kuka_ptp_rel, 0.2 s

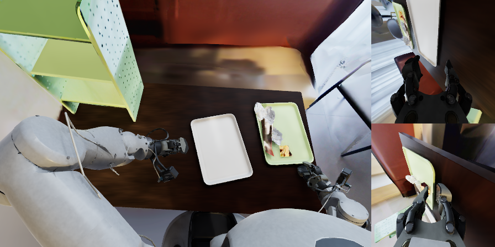R joints -117 -98 115 -116 -11 18 32, 312 -322 23, 82 6 -57, -57 -7 -82, 20. L joints 152 46 -98 -99 108 35 17, 350 216 101, 17 -75 -65, -14 63 -76, 59. Camera 138 215 866, 39 -2 -92, 1 -100 3

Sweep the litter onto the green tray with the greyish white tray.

R: PTP_REL {A1 -4.31, A2 0.25, A3 3.12, A4 -6.07, A5 2.82, A6 2.47, A7 2.88}
R: GRIP(39.7)
L: GRIP(60.2)
